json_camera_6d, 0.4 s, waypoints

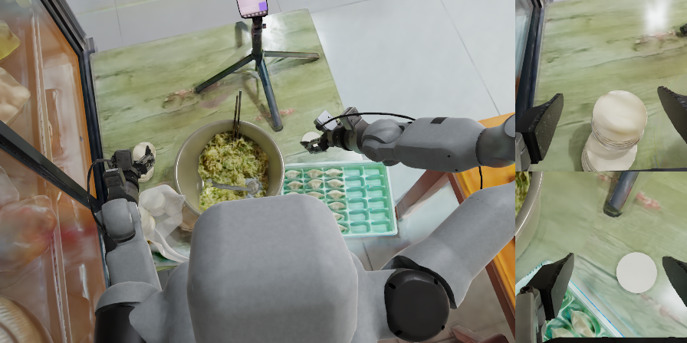R 154 -106 1278, -43 -11 90, 68 -69 24, 76. L -355 -63 1268, -11 -57 82, 99 -13 3, 77. Camera 1300, -1 -34 -94
{"right": {"position": [0.154, -0.106, 1.278], "rotation": [-0.591, -0.717, -0.369, 0.684, -0.688, 0.242], "gripper": 0.076}, "left": {"position": [-0.355, -0.063, 1.268], "rotation": [-0.089, -0.811, -0.578, 0.990, -0.134, 0.035], "gripper": 0.077}}

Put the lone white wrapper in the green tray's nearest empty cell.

{"right": {"position": [0.174, -0.102, 1.372], "rotation": [-0.540, -0.764, -0.353, 0.746, -0.628, 0.220], "gripper": 0.077}, "left": {"position": [-0.355, -0.063, 1.268], "rotation": [-0.089, -0.811, -0.578, 0.990, -0.134, 0.035], "gripper": 0.077}}
